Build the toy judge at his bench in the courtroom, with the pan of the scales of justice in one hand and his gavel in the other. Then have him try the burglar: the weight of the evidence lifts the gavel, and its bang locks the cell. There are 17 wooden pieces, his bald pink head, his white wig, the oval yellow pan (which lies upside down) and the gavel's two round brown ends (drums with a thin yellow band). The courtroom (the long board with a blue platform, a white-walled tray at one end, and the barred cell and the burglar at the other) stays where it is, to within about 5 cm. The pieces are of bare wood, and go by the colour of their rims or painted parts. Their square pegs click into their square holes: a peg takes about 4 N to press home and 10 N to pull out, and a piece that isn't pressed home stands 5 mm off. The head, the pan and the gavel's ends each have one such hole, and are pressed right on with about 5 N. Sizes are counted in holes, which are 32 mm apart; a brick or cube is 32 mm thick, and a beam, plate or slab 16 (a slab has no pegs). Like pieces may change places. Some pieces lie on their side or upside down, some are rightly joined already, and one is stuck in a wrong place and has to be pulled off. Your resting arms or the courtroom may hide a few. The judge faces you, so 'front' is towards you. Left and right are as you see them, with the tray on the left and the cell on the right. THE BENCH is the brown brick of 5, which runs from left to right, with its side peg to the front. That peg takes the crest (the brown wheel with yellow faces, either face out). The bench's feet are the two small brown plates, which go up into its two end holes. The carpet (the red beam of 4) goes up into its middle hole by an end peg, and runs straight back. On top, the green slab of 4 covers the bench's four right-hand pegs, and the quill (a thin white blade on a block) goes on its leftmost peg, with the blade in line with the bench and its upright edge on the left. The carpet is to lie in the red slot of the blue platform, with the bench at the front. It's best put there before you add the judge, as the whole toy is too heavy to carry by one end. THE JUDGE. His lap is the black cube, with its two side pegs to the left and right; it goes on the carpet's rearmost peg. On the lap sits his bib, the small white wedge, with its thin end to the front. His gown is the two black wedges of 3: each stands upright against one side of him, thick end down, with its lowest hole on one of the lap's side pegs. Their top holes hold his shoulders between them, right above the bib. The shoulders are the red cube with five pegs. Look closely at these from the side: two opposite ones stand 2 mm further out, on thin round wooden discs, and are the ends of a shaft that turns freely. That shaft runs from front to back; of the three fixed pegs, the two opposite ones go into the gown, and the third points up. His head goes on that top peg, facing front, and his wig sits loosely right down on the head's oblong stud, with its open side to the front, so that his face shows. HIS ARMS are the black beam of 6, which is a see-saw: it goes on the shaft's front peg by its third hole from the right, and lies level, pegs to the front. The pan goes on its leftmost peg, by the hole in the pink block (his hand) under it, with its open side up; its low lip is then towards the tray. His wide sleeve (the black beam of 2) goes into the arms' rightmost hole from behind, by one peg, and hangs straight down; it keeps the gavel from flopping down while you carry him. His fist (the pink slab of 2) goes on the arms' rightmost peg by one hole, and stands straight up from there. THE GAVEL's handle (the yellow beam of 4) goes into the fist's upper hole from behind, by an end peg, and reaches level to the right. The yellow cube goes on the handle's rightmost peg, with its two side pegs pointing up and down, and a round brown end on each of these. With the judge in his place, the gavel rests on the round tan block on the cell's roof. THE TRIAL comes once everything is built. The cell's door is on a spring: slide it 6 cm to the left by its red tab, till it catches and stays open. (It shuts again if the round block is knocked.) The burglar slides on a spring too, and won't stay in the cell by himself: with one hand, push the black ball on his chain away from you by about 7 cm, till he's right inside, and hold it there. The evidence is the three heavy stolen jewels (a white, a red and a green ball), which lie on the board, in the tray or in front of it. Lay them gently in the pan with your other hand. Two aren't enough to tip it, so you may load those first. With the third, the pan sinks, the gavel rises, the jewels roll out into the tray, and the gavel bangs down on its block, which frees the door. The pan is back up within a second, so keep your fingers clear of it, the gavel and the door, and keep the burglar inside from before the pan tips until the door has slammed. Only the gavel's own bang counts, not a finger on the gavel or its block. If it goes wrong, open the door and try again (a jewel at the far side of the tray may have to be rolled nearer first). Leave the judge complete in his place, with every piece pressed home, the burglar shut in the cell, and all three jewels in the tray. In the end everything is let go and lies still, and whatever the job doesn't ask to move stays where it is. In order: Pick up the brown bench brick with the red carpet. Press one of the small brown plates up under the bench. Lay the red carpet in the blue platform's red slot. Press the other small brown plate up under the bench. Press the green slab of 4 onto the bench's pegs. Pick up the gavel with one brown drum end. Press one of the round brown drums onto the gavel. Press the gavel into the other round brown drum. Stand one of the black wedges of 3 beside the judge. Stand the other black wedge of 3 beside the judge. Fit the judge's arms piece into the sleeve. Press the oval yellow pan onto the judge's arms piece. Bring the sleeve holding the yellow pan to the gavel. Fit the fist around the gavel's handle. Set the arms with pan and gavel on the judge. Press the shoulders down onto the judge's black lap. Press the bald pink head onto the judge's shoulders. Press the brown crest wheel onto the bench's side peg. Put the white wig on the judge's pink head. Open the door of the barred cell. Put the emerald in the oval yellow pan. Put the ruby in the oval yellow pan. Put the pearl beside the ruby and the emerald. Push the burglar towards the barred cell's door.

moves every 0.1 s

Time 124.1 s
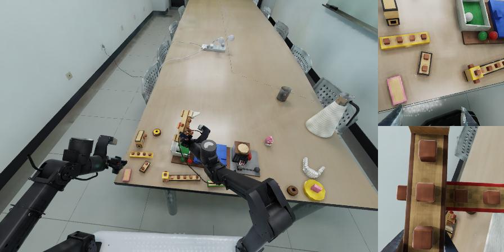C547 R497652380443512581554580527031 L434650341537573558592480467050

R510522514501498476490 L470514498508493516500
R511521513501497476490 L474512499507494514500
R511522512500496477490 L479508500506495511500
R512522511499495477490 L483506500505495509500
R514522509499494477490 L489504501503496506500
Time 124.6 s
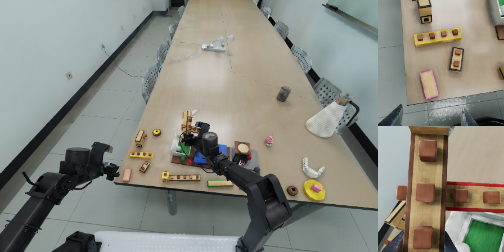C547 R503661386446531578577556530031 L425655339521573565596498472050

R515521508499493477490 L493502502502498503500
R516521506498492478490 L496501502
R516521504498491478490 L497501502
R517520502498490479490 L498501502
R517520501497489479490 L498500502
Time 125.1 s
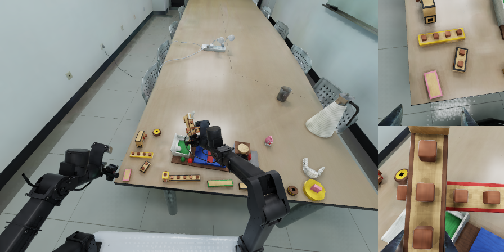C547 R511668390451550571587529540031 L424655339520572566596500472050

R518519500497488480490 L498501501
R519518498496487481490 L497501501
R519518495495486482490 L497501502
R519517493495485482490 L498501502
R519516490495483484490 L498501501
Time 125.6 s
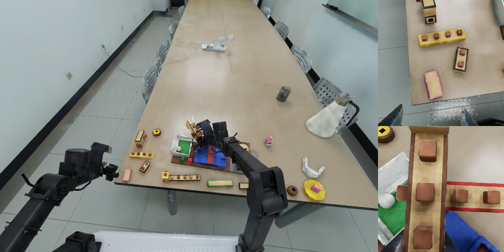C547 R521674389456567559583505556031 L424655339519572566596500472050

R520515488494482485490 L498501501
R520513485494481486490 L498501501
R521512483494481487490 L498501502
R519510481493480489490 L498501502
R519509479492479490490 L498501501
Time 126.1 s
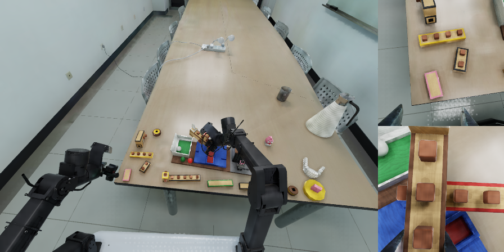C547 R532678385458580543564493576031 L424655339519572566596500472050

R518507476492478492490 L498501501
R518506474492477494490 L498501501
R517503472492476497490 L498500502
R516500470492476499490 L498500502
R513498468492477501490 L498500501
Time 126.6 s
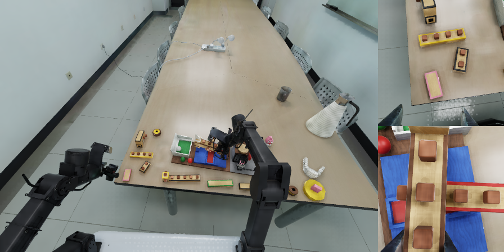C547 R542678377457587523535493594031 L424655340519572566596500472050

R510498469492479503490
R503499476493486504490 L498500501
R498508483495492504490
R495513488496496504490 L498500501
R496515490495497504490
